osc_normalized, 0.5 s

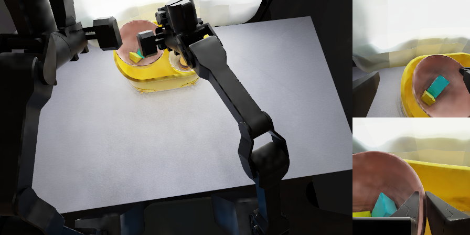R 578 -2 185, 69 38 -61, 34 -92 -19, 4. L 521 157 303, 76 -25 -60, -15 -97 21, 85. Camera 157 -4 757, 27 -3 -96, -10 -99 0

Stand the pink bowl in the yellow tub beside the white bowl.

[0.008, 0.001, -0.164, -0.003, 0.014, 0.020, 1.00, 0.000, 0.000, 0.000, 0.000, 0.000, 0.000, -1.00]
